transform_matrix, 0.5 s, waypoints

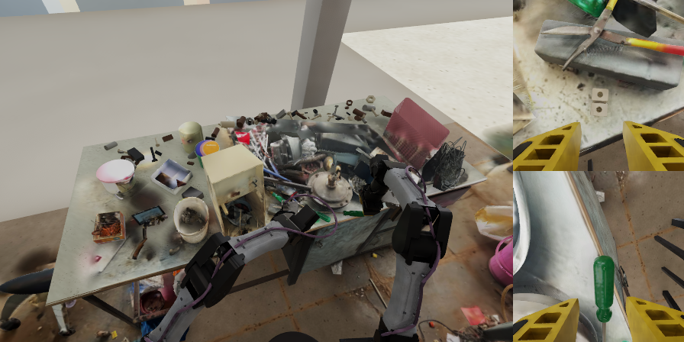R 454 -398 66, 9 -4 -100, -99 7 -9, 37. L 385 -78 46, 59 -6 -80, -11 -99 -2, 33. Camera -61 63 856, 67 -4 -74, -4 -100 2
right matrix: -0.077 -0.993 0.089 0.454 -0.997 0.074 -0.037 -0.398 0.030 -0.091 -0.995 0.066; gripper: 0.037
left matrix: 0.798 -0.114 0.592 0.385 -0.101 -0.993 -0.056 -0.078 0.594 -0.016 -0.804 0.046; gripper: 0.033

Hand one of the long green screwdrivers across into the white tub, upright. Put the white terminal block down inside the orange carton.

right matrix: -0.082 -0.992 0.091 0.454 -0.996 0.079 -0.037 -0.395 0.030 -0.094 -0.995 0.056; gripper: 0.038
left matrix: 0.799 -0.154 0.581 0.391 -0.133 -0.988 -0.080 -0.077 0.586 -0.014 -0.810 0.042
